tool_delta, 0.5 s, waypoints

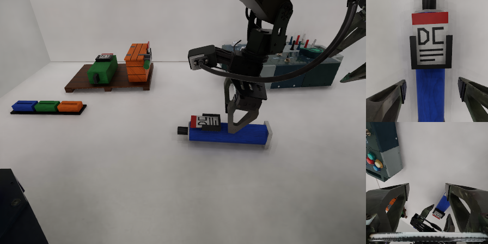R 305 163 403, -33 85 41, 13 47 -87, 58. L 99 261 366, -17 98 2, 9 0 100, 63. Camera 324, -1 60 80, 100 1 0

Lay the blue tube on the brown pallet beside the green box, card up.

R500500500500500500501 L503497524501500501501
